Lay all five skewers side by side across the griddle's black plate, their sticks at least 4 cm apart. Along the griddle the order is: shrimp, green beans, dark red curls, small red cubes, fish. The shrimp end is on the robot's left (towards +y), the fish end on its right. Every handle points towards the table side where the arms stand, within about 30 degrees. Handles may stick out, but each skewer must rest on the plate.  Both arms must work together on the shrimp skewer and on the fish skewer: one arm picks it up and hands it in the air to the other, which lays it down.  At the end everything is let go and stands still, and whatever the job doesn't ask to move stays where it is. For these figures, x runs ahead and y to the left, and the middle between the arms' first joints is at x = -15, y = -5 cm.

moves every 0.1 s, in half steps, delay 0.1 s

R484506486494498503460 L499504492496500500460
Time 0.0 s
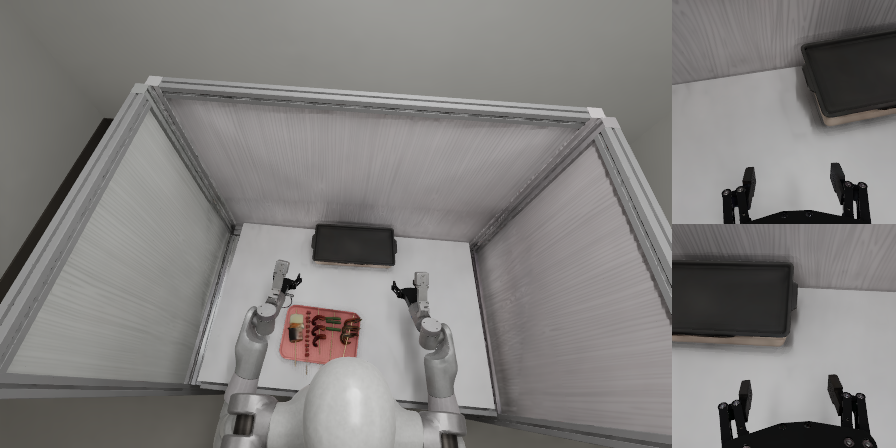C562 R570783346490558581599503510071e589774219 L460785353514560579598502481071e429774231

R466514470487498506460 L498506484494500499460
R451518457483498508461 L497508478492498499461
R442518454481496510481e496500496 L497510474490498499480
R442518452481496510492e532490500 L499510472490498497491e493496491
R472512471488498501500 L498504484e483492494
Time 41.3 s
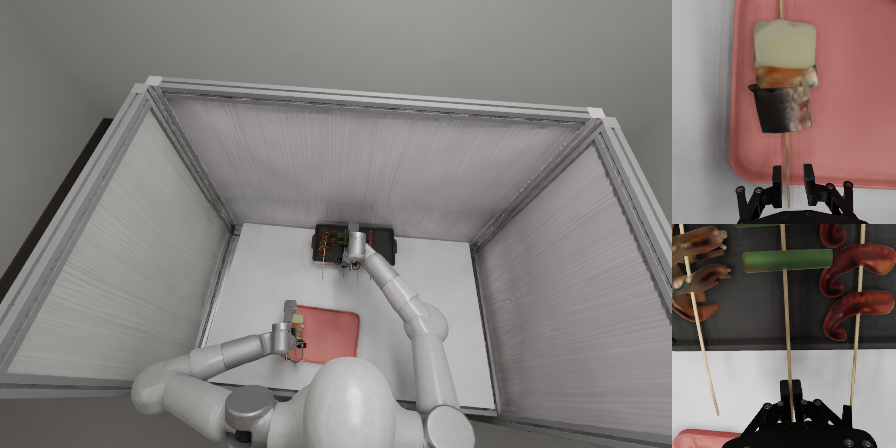C562 R512803369487599510599514496003e566730296 L468814289506600503600494506020e392733258

R496498500
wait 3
R492508501 L500518496498500502495
R486516502 L499532494498502502495
R486520500 L501536490
R494514497 L499522492
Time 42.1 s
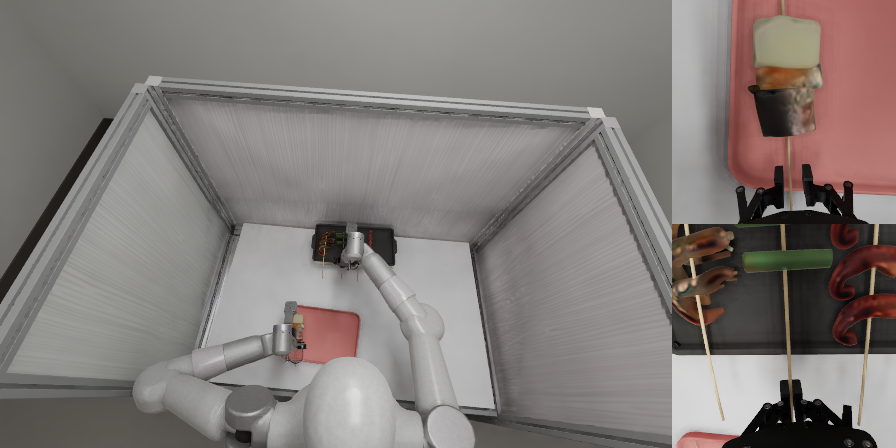C562 R510805369486598511599514496003e564730296 L468818289505600503600495506017e392734258

R498514496 L500518496
R502514498 L500520500e501496510
R502514498 L500520498e501494510
R500514498 L498516502
R500514498e487510495 L500514502
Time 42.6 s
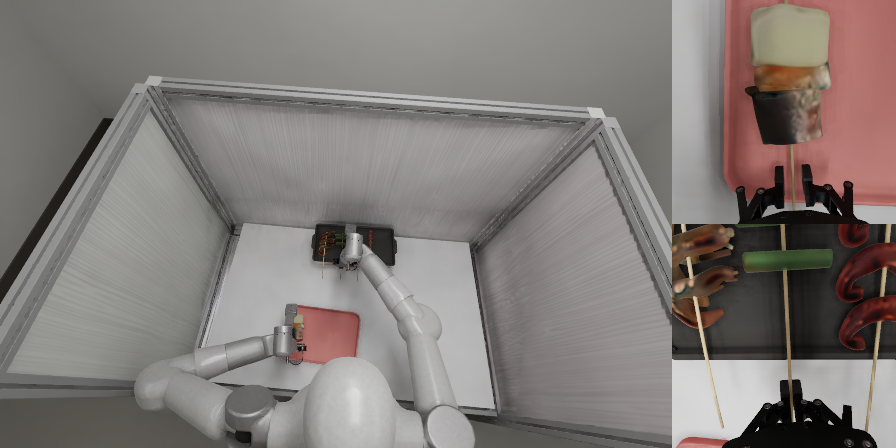C562 R510808370486598511599514496003e562731296 L467823288505600503600495505017e393734259

R500514496 L502516500
R497514494 L502516498
R500508496 L500510498
R500504498 L500506498
Le499492506
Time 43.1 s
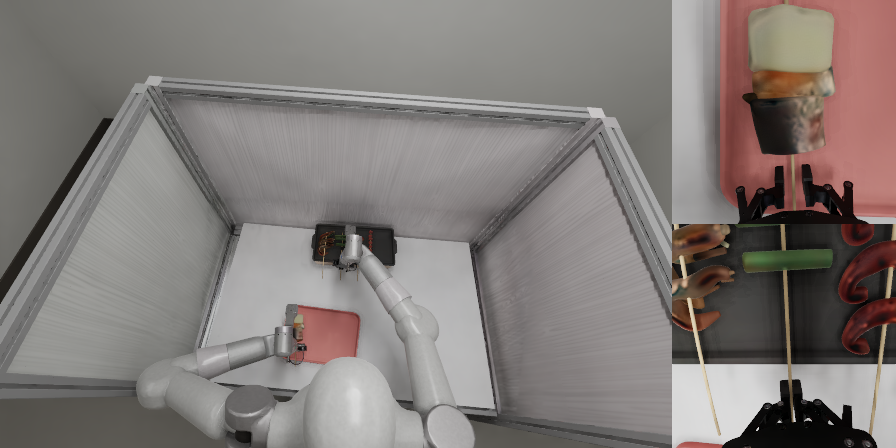C562 R510809369486598511599514496003e561732296 L467825288505600503600495506017e394735260

Le499492506
hold
hold
hold
hold
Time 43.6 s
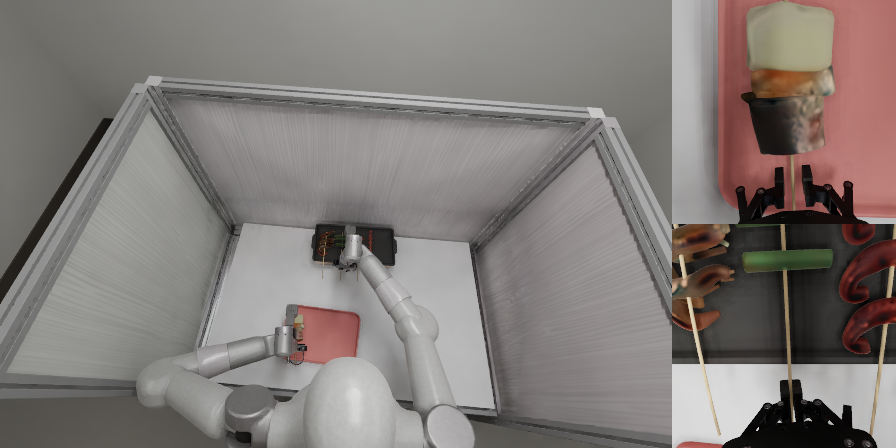C562 R510810369486599511599514496003e560732296 L468825288505600503600495505017e394735260

hold
hold
R500500500498500500527 L500500500500500500484
R500500500498500500527 L500500500500500500484
R500498502500500500521 L500500500500500500492
R500498502500500500505
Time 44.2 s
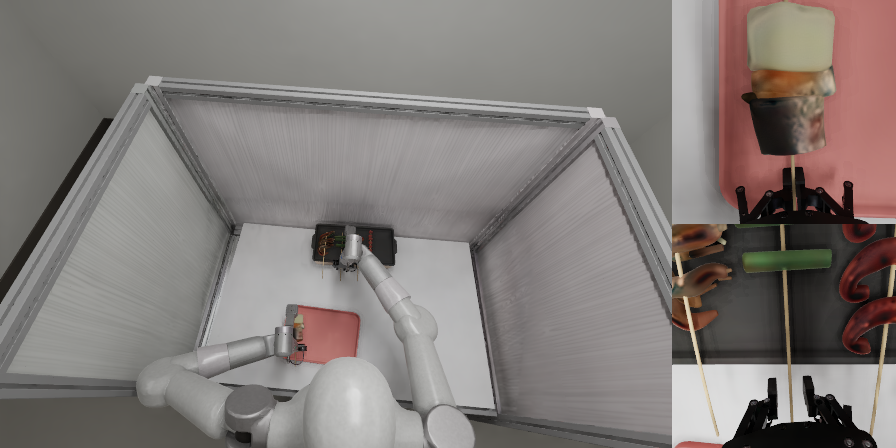C562 R510810369486599510599514496028e560732296 L467825288505600503600495505003e394735260

hold
hold
hold
R501480492506500499500 L500476502
R502458486512500499500 L500452502
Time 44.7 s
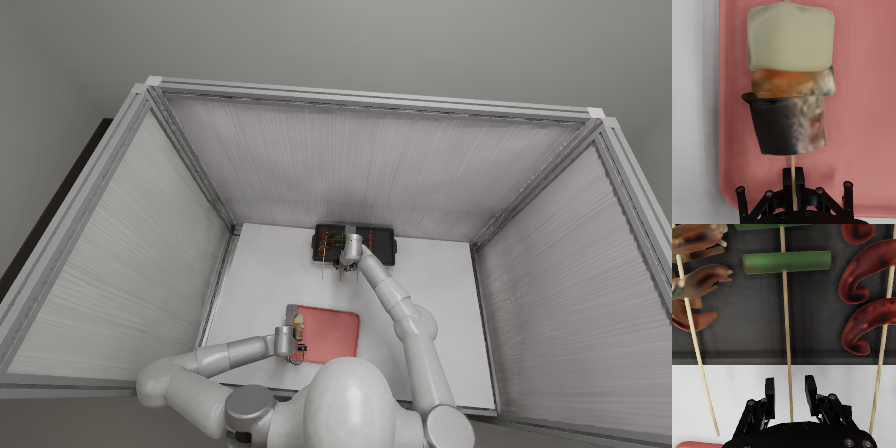C562 R509808369487599511599513496028e564733295 L467824287505600501600495506003e393734261

R519450470523502503500 L511424525504502498499
R531448456531502504500 L521408542507502495499
R541468453529502505500 L531422559511502493498
R537486457523502503500 L535446560509504493499
R534494460521504504500 L537458560507504493499
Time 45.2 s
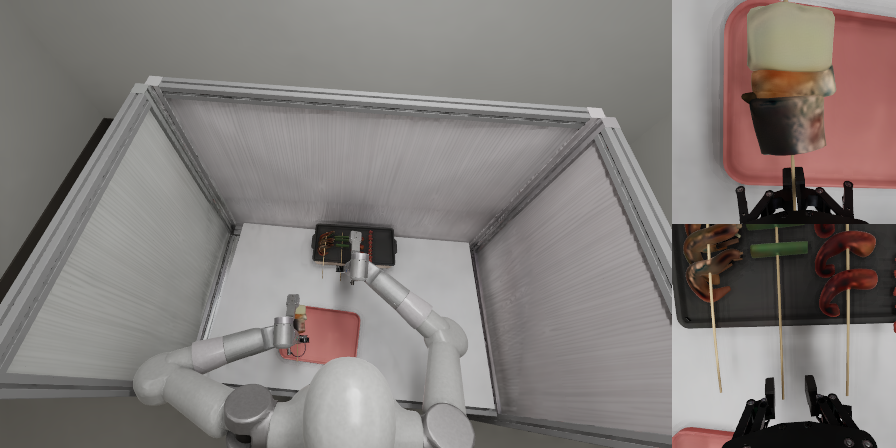C562 R514797361485594532599517498028e585739289 L472808295508600505600491504003e393730263

R521496473512502503500e554492482 L523474542508502497499e512488531
R521500471512502503500e554486482 L525480541507502495498e509484527
R529490474521502504500 L532480551507502489498
R534494464523502503500 L540474564509502487499
R525504471512502503500 L525482541507502493498
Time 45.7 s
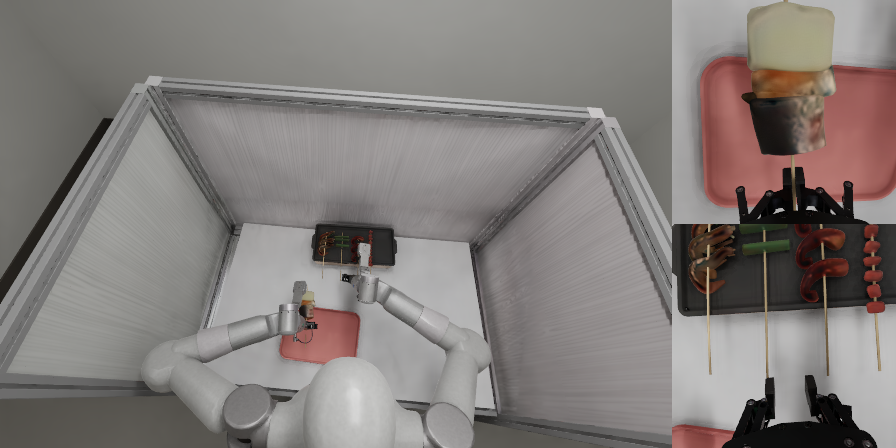C562 R520795353483585550598520499028e601740281 L480801309516598511599484502003e397729271

R521502469512502503500 L529486541507502489498
R527496469519504504500e548490466 L536488552506502485498
R531500458521502504500e556490459 L542486566510502485498e515498522
R525500475512502501500 L529490543507502489499e510496517
R523502471510502503500 L528492537505502493499
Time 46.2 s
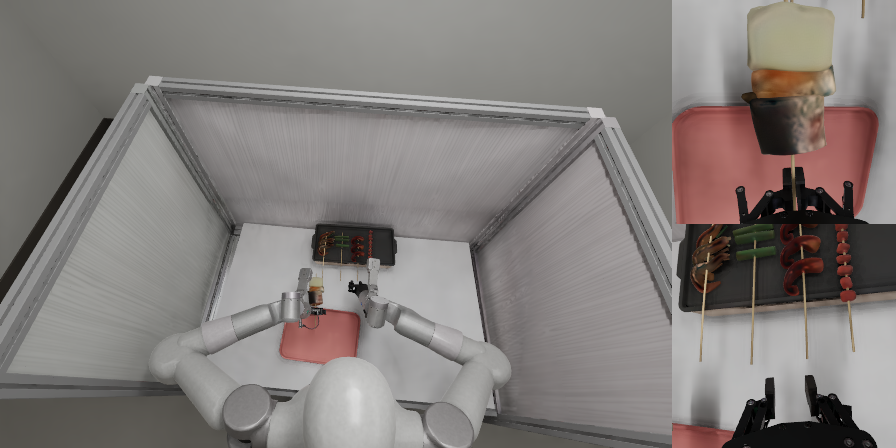C562 R525794347481577561597523501028e611740273 L488799319526595516597474499003e400730275

R524496467519502504500 L540492548505502491499
R533500456521502504500 L551488556509502489498
R523504469510502503500 L531490539505502493498
R521506469510502503500 L534490534504502498498
R519496470519502504500 L548488545506502499498
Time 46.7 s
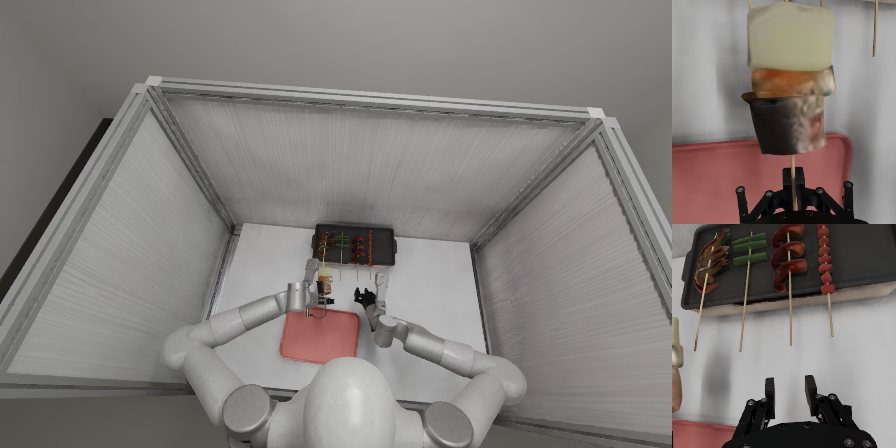C562 R530791340480565573596526504028e619740264 L497797330532593519595469497003e406732282

R525502455519504504500 L558486552508502499498
R517504470510502503500 L536492534
R501506472510502503500 L538492532504500502498
R489496473519502504500 L547492541505500505498
R484504464515502504500 L557490542506502503498e562514535
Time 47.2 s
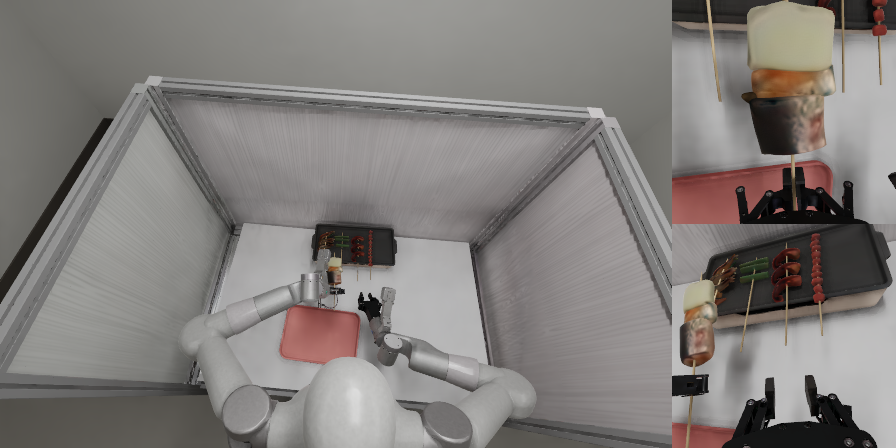C562 R532790333480551583596528506028e621742257 L508795341530592523595470495003e416734289

R487504471508502503500 L540492530e543512521
R476504487 L531494523502502502498
R469502496 L527496521
R468500500 L527494521502502502499
R474502501e480526500 L520496516502500504498
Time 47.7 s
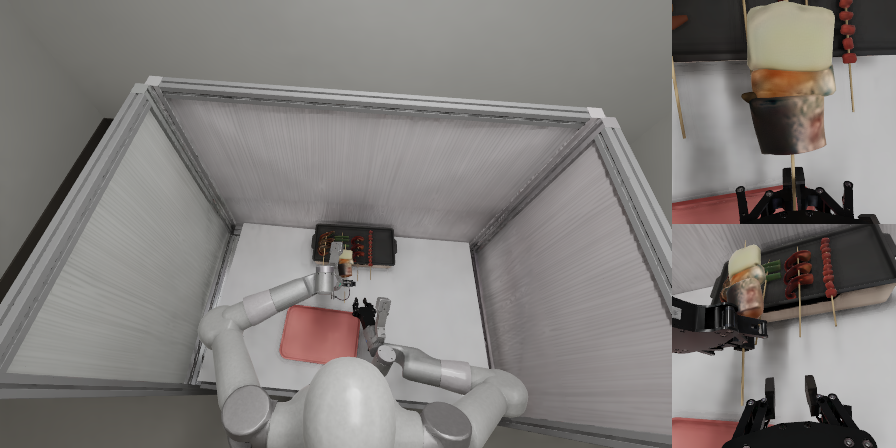C562 R527790330480548585595529506028e618746257 L516794346529592525596472493003e426735295

R480502502e483524494 L516496514
R486504500 L515496510
R488502499 L511498511
R486500502 L513498509502502502498
R486500502 L513498509
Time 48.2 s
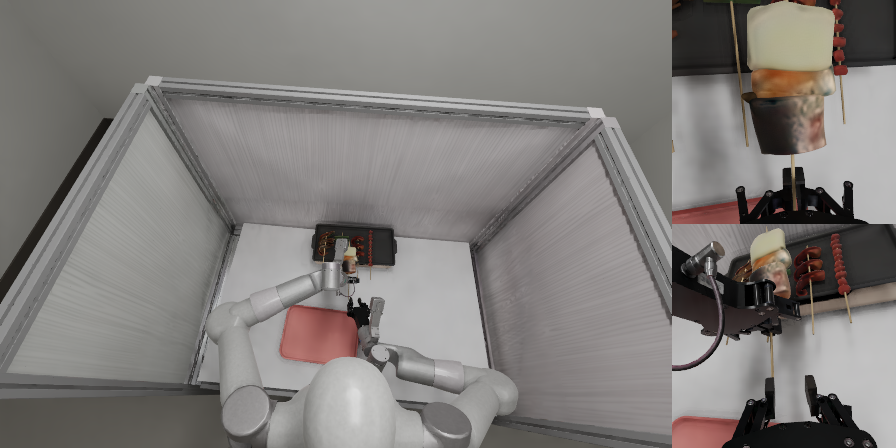C562 R523791330479548585595529507028e615750258 L520794350528592526596473493003e430734297

R488500503 L513496507
R494500503e493512491 L507498505
Re499510488
hold
hold
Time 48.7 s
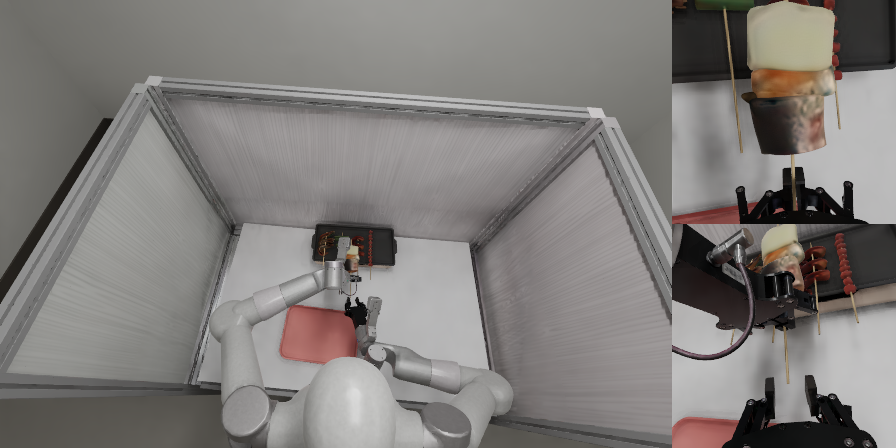C562 R521790330480548585595529507028e612753258 L521793351527592526596474493003e432734298

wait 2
R498508514
R493514525
R493514527
R496506517
R498506514e493510493
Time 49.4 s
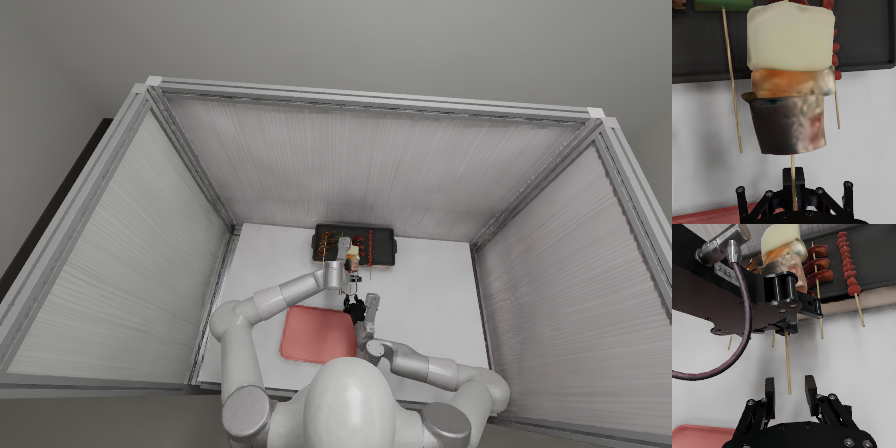C562 R520793334480548585595529506028e611754259 L521793351527592526596474492003e432734298

R498508514e493512491
R497510512
R497508510
R495508513
R497508512
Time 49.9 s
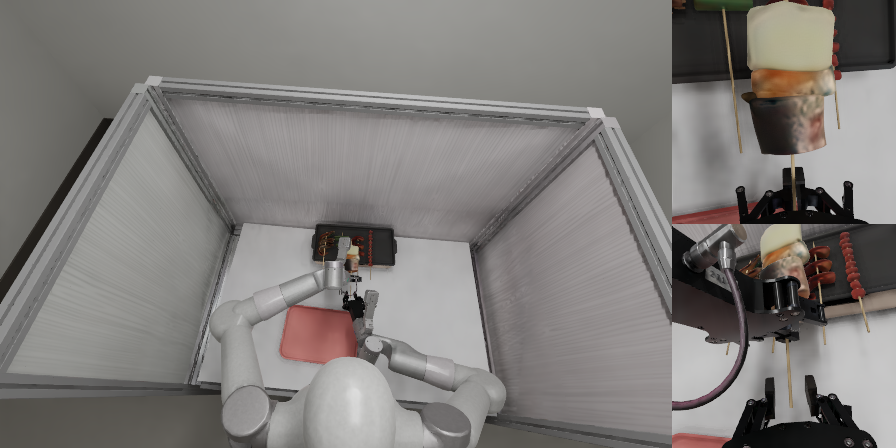C562 R519795338480548585595529506028e609755259 L521793351527592526596474492003e432734298

R497504510
R499502506
hold
hold
hold
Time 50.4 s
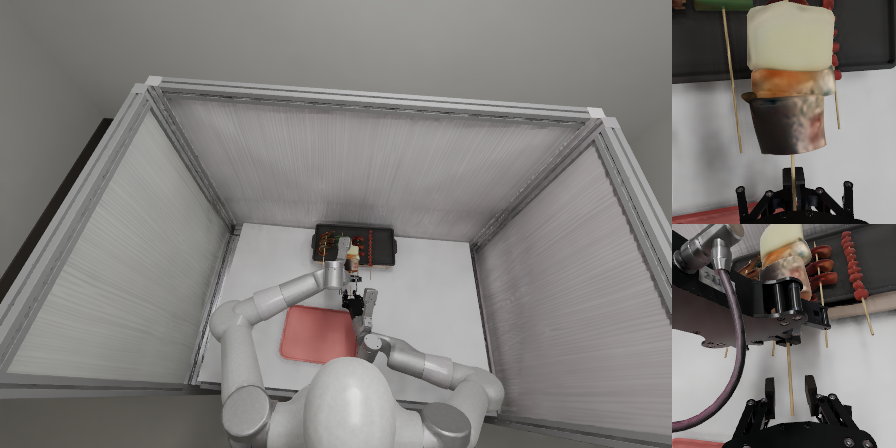C562 R518796339480548585595529506028e608756259 L521793351527592526596474492003e432734298

R500500500500500500472
R500500500500500500472
R500500500500500500483
hold
hold
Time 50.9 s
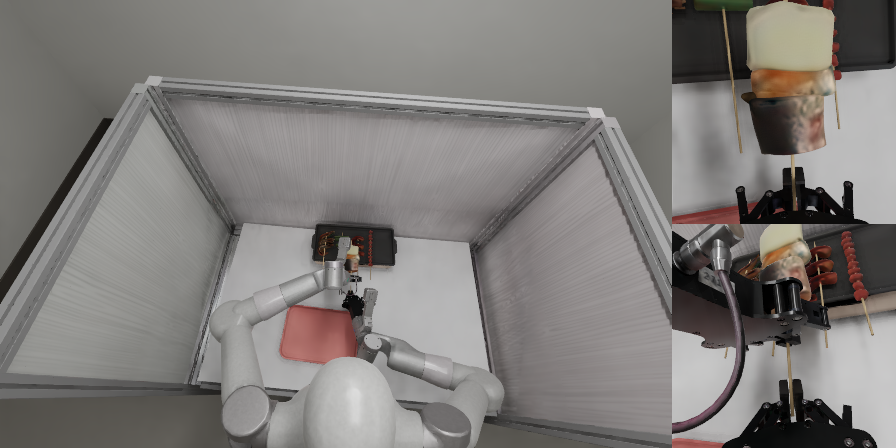C562 R518796339480548585595529506004e608756259 L521793351527592527596474492003e432734298

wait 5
L500500500500500500519
L500500500500500500519
L500500500500500500515
hold
hold
hold
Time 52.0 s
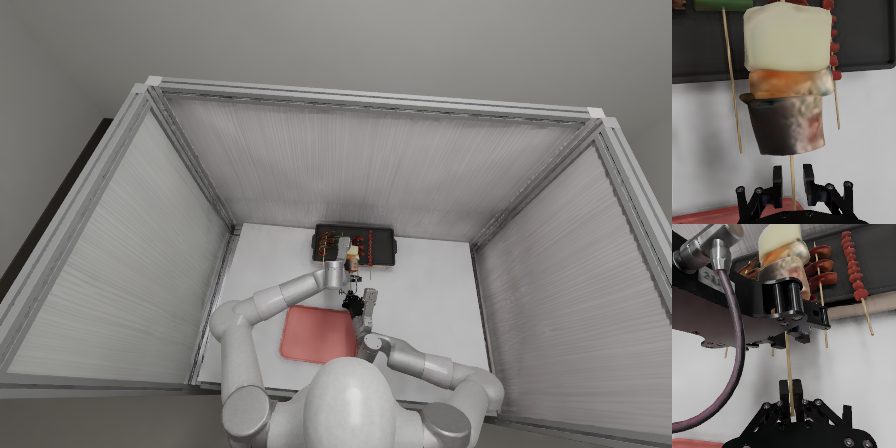C562 R518796339480548585595529506004e609755259 L521793351527592527596474492020e432734298

hold
L498492498
L493484495
R517500508497500506498 L491470493
R534502514493500513498 L489464491
R563502525492502517498 L487464489
R572502528488502521498 L486470487
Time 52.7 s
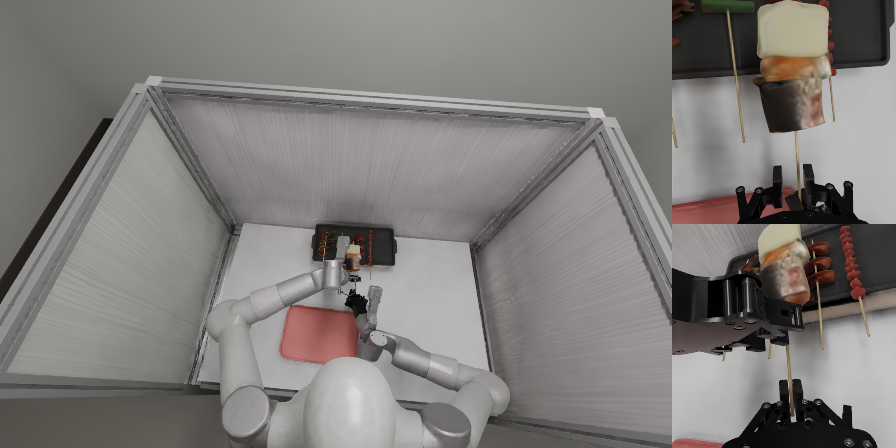C562 R522796341475550583593536506004e612753257 L520788349527593526596474492020e430732298

R570502526492502517498 L489478491
R568502530491502513498 L487482489
R570508532487502514498e531474472 L482484484502500498500
R573502538489504511498e527476475 L482484484
R567508540487504506498 L480490482500500498500e471486491
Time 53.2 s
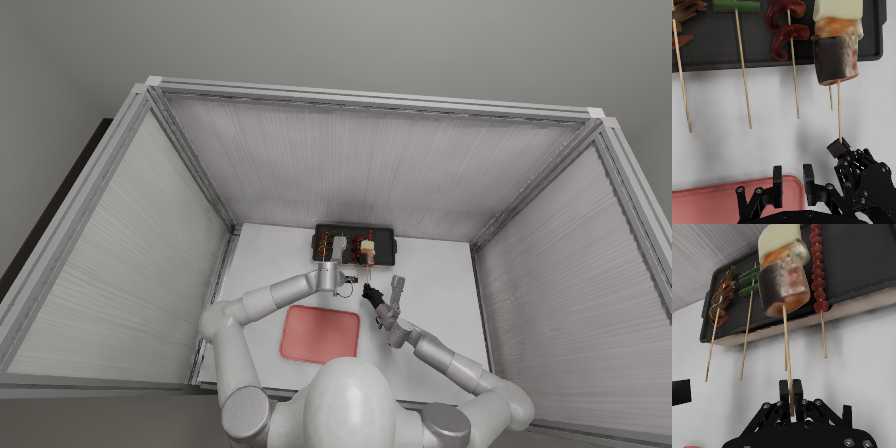C562 R536797348467553578586551502004e622745251 L516782346528592527596473491020e426730297

R559510543486502498498 L480496480e471484489
R554502546489502495498 L480498484500498498500
R536498534494502497498 L488500487
R531504527 L490500487
R527510521 L493500489
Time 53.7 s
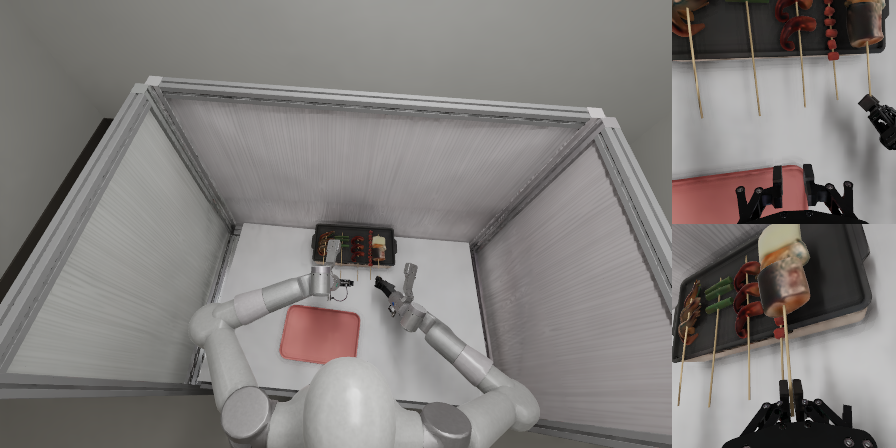C562 R548799357467561572586551496004e624741252 L512781342529592527596472492020e420728294

R526512517 L491500491
R522508514498500498498 L491502491500500498500
R518506512 L493502493
R516504512 L495502495
R513506511 L495500495
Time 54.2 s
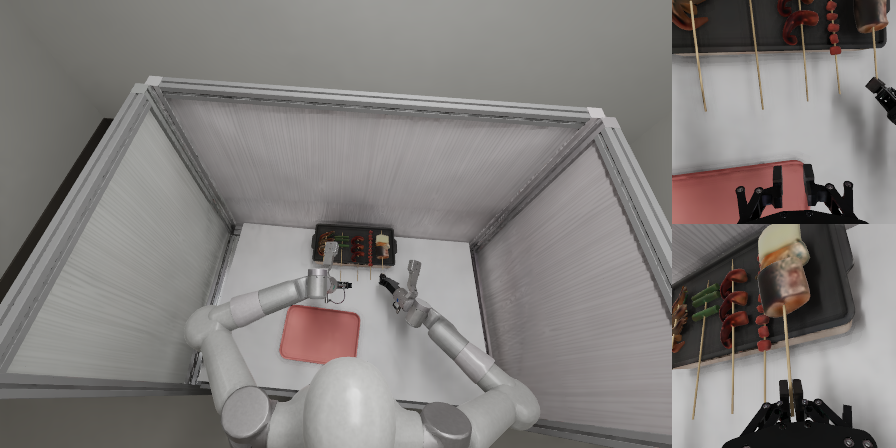C562 R553802360468562572586551495004e624741252 L511781340530591527595471492020e418728293

R513506511 L495500495
R513504509 L495500495
R509502507 L497500494
R504500504 L498502496
R502500504
